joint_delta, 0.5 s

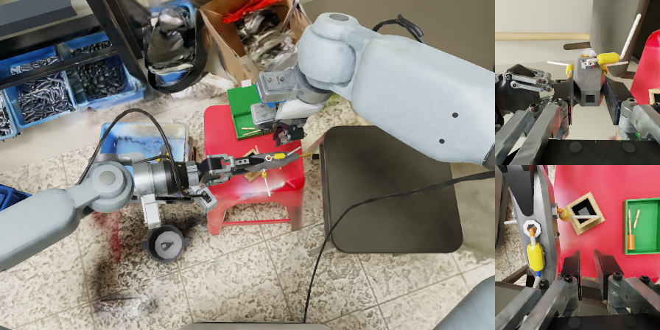R joints 77 70 -111 92 72 -20 -62, 446 -51 551, -7 20 -98, 97 23 -2, 15. L joints 139 19 -88 -122 16 -24 -8, 390 -8 566, 22 -95 -21, -5 21 -98, 29. Camera 154 3 1285, 31 1 -95, 0 -100 -1

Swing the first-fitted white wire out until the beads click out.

R572467512459476502382501 L500500500500499500500471
